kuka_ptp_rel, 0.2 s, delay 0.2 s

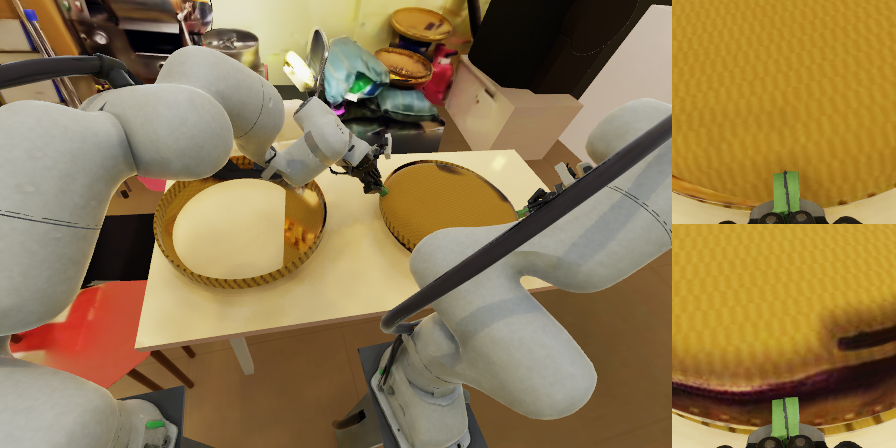R joints -73 49 8 -80 24 91 -144, 339 -752 84, 25 70 -67, 94 -34 -1, 0. L joints -25 56 -27 -80 -39 143 103, 480 -365 83, -26 -70 -67, -94 34 0, 0. Camera -107 -3 713, 60 -23 -77, -23 -97 11

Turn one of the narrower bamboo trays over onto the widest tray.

R: PTP_REL {A1 0.27, A2 -1.78, A3 0.46, A4 -3.14, A5 0.42, A6 1.71, A7 0.02}
L: PTP_REL {A1 -1.34, A2 0.99, A3 0.14, A4 1.80, A5 0.72, A6 0.15, A7 -1.40}
